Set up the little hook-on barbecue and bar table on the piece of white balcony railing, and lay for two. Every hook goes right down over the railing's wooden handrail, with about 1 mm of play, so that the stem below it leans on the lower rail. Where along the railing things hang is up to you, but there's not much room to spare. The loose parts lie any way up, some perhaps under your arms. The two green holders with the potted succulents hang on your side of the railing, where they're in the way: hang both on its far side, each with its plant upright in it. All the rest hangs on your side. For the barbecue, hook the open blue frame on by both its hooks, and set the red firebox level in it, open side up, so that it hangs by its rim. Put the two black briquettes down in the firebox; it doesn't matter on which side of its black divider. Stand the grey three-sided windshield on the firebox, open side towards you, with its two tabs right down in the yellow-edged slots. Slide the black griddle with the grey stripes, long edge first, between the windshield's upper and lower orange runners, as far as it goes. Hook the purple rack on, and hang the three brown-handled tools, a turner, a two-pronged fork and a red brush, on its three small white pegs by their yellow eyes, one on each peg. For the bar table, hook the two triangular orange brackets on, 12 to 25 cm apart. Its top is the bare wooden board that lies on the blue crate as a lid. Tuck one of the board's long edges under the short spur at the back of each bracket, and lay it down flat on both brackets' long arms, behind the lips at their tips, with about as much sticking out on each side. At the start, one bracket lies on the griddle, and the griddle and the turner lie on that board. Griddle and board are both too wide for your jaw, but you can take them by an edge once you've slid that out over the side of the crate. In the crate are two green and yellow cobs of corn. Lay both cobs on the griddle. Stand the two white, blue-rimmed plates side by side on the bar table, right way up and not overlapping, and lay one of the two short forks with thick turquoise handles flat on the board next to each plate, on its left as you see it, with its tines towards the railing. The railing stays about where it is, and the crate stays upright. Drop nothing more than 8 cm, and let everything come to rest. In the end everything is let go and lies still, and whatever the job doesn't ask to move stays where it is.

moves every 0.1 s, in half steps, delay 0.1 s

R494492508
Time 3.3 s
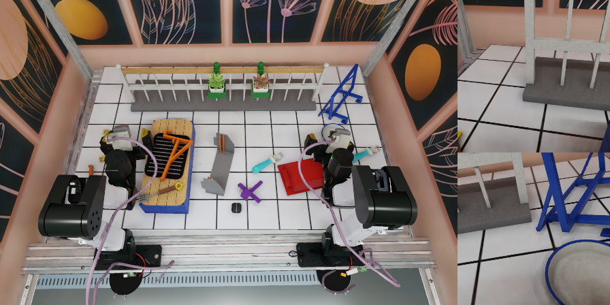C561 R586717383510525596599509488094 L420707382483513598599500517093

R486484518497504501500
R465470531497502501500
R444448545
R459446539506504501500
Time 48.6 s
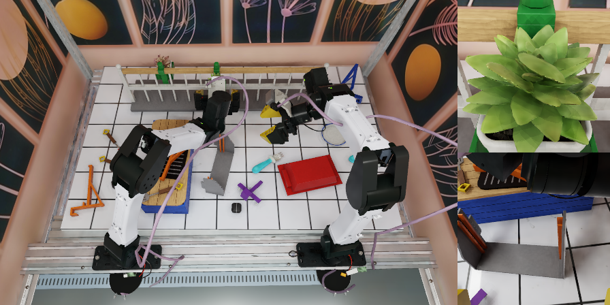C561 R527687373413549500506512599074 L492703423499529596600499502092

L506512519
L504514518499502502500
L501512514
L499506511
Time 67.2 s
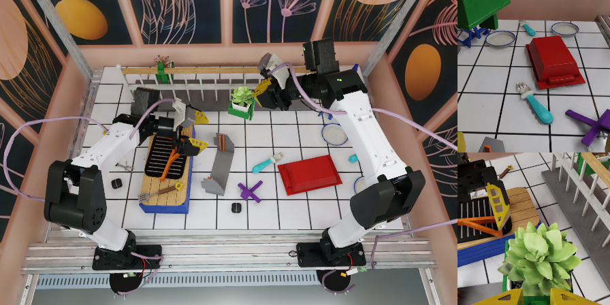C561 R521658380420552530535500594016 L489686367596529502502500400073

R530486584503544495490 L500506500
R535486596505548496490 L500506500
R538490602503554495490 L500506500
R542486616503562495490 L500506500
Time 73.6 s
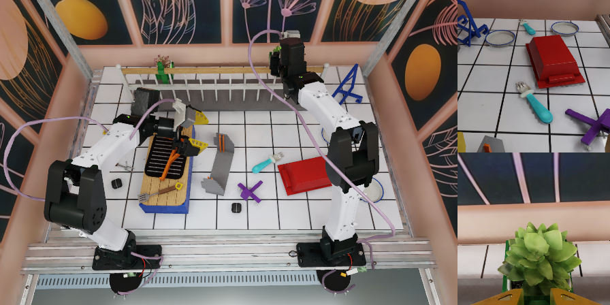C561 R547680437499543590600501500015 L489686367596529502502500400073

R499516502
R500518500
R501520498
R501524498
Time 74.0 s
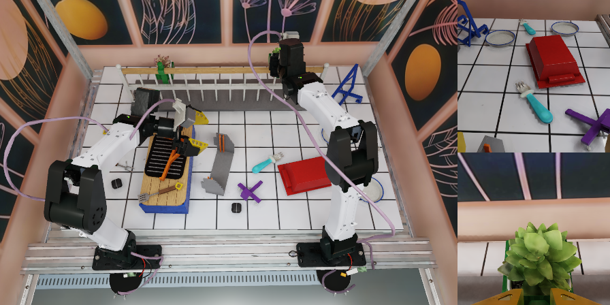C561 R546681437499544590600501501015 L489686367596529502502500400073

R501536498496500498490
R502548496494500499490
R503550495492500498490
R502552492492500498490
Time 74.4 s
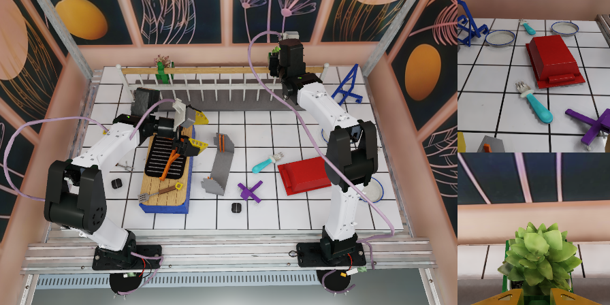C561 R546681438499543590600501501015 L489686367596529502502500400073

R502548492492500498490
R502546492492500498490
R503544495492500498490
R502546492491500500490
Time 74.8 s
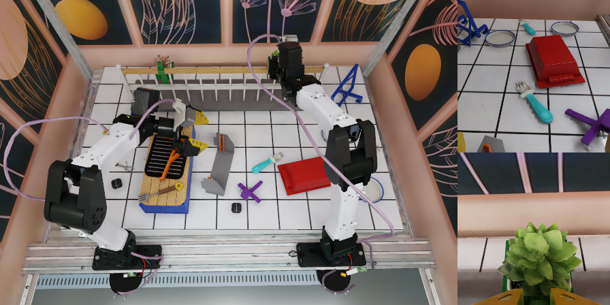C561 R546685437499545589600500501015 L489686367596529502502500400073

R502550492489500499490
R502554492489500499490
R503554490489500499490
R505554491489500499490
R505554491489500499490
R505554491489500499490
R505554491489500499490
R505554491489500499490
R505554491489500499490
R505554491489500499490
R505556491488500498490
R504558488488500498490
R504560488488500498490
R505564487488500498490
R505562487488500498490
R504554488488500498490
R505548487488500498490
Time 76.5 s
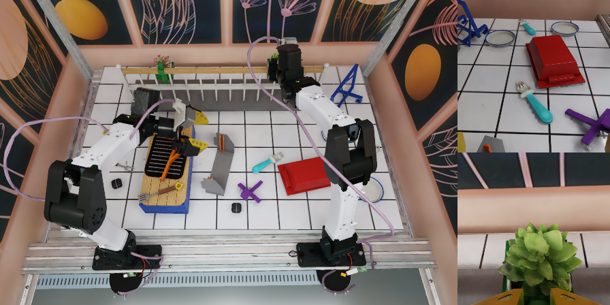C561 R546687437498546589600501501015 L489686367596529502502500400073

R507544488489502499490
R507544488490502497490
R505544487490500497490
R505542487488500496490
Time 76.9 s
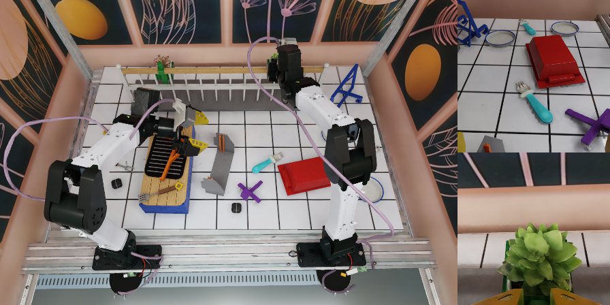C561 R546688437498546589600501501016 L489686367596529502502500400073

R505542487488500496490
R505542487488500496490
R501522494494500499490
R499502502500500500490
R500502500500500500533
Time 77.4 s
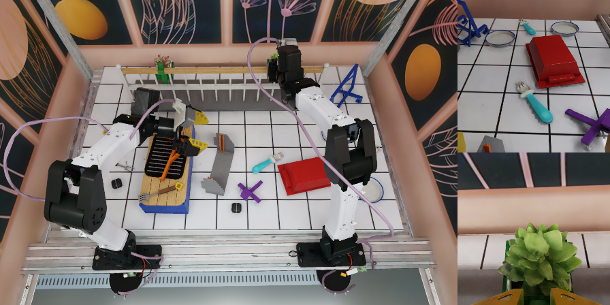C561 R546687437498545589600502501016 L489686367596529502502500400073

R500502500500500500533
R500504500498500499523
R500506500
R501506498
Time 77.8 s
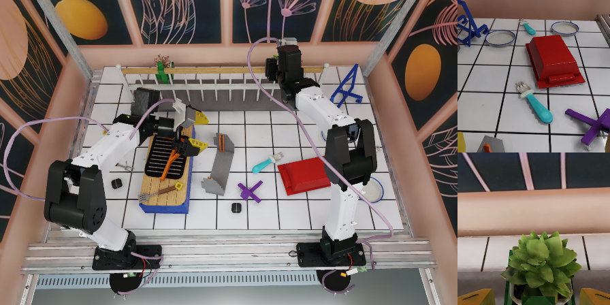C561 R546687438498544590600502501047 L489686367596529502502500400073

R499506497
R501506498
R499506497
R501506498
R498506499
R498506499
R498504499
R500500500
R500496500
R499492502
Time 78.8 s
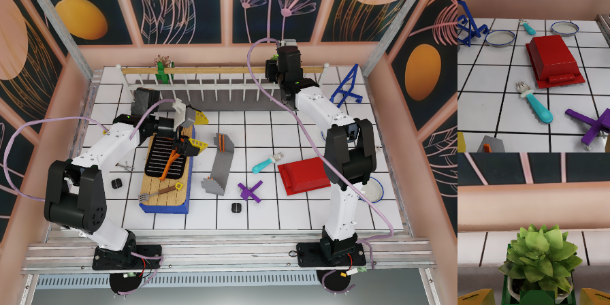C561 R546689437498546589600501501047 L489686367596529502502500400073

R499494502
R500496500
hold
hold
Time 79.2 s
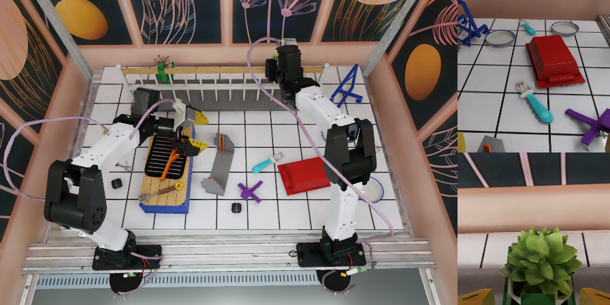C561 R546688437498546589600501501047 L489686367596529502502500400073

R501508485496500498500
R504518471490500497500
R507514454487502495500
R511508438485504494500
R510470435493502496500
R509446437498502499500
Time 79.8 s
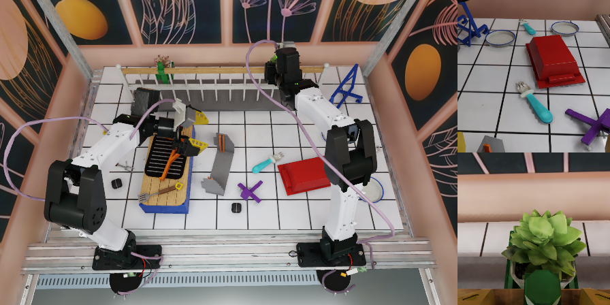C561 R545690434498550587600500502047 L489686367596529502502500400073

R510424451510502503500
R512418461515504506500
R512442470512504504500
R512464477506504501500
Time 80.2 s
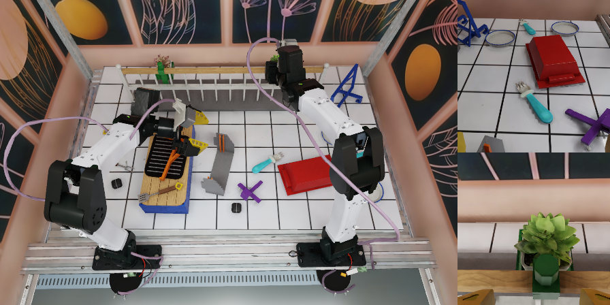C561 R544682429496548588600501503047 L489686367596529502502500400073

R510482481
R512484482
R512484482
R512484482
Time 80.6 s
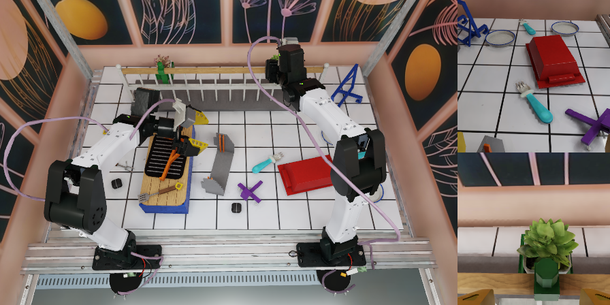C561 R544680429496547588600502503047 L489686367596529502502500400073

R511484483
R508486489
R505492496
hold
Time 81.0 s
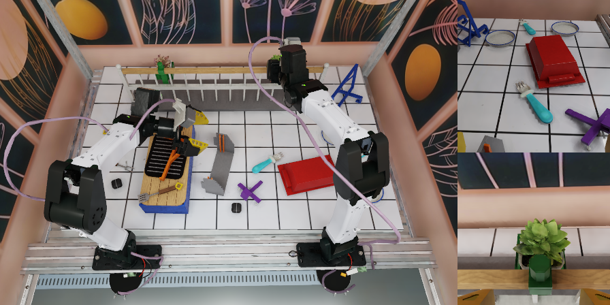C561 R545678427498545589600501502047 L489686367596529502502500400073

R500506500
R500506500
R499506502
hold
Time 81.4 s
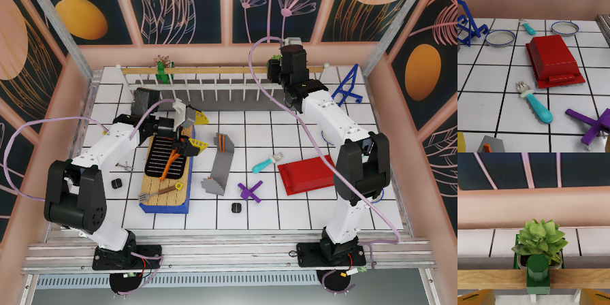C561 R546678426498545589600501502047 L489686367596529502502500400073

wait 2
R500498496497504505500
R501496489494510511500
R504486480491516520500
R507474474490522527500
R518464467490528536500
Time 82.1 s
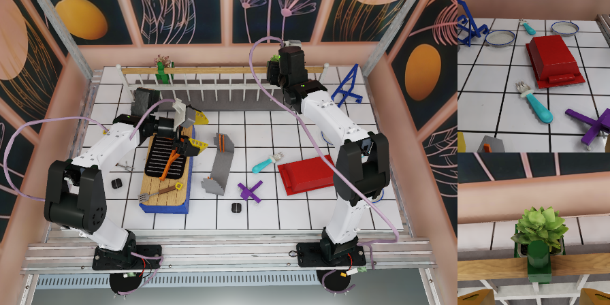C561 R546681424500550587600506497047 L489686367596529502502500400073

R528454465492532541500
R539458466490532544500
R547470471487530545500
R553484474483530545500
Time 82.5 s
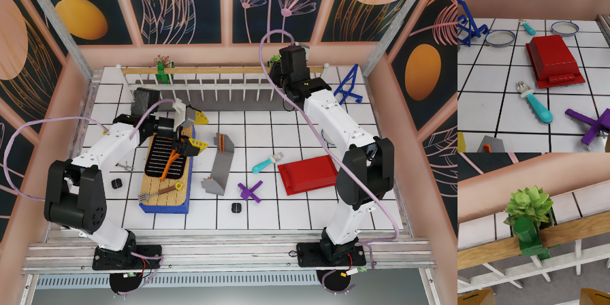C561 R548679419502556583596522482047 L489686367596529502502500400073

R553494476480528546500
R551494477480526546500
R545492474482526547500
R545490474482526547500
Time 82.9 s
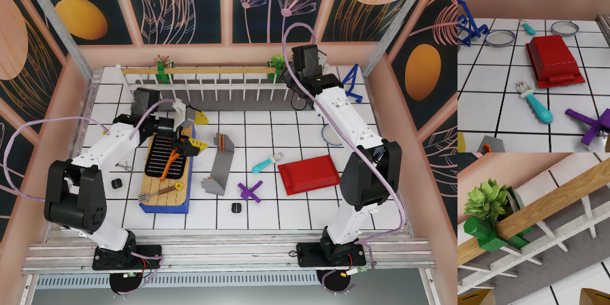C561 R555682416504565576587535466047 L489686367596529502502500400073

R545488474483528545500
R544486473483528545500
R543486471483528545500
R543488471483528545500
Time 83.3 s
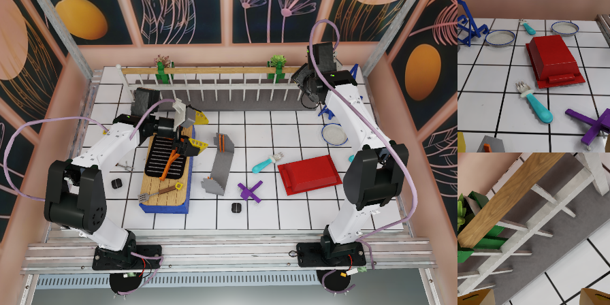C561 R564684412502574567570547446047 L489686367596529502502500400073

R543488471481528544500
R540490472481528544500
R537496472479528543500
R534510475476530544500
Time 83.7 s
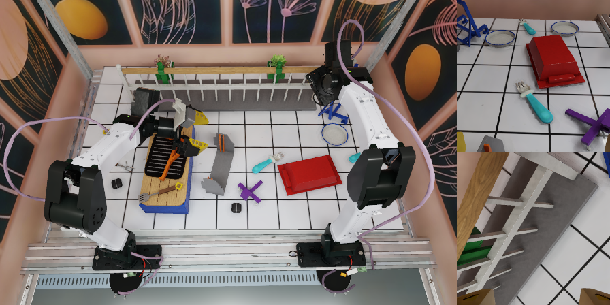C561 R572685408498580560550553431047 L489686367596529502502500400073

R533522477475530543500
R531526480473530542500
R530528482472530544500
R526528485472532544500
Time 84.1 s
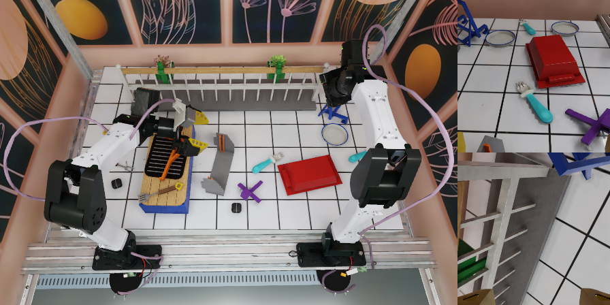C561 R579686404494584554528553420047 L489686367596529502502500400073

R527528483472532544500
R523526483472532544500
R523524483472532544500
R520524484471532546500
